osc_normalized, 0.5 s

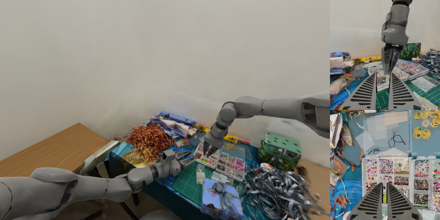R 449 -228 36, 12 12 -99, -50 -85 -17, 10. L 405 -128 70, 53 -84 -14, -85 -53 0, 34. Base. Camera -118 25 675, 86 0 -51, 0 -100 0

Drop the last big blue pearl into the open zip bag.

[0.000, 0.049, -0.013, 0.008, -0.011, 0.009, 0.83, 0.000, 0.000, 0.000, 0.000, 0.000, 0.000, 0.49, 0.000, 0.000, 0.000]
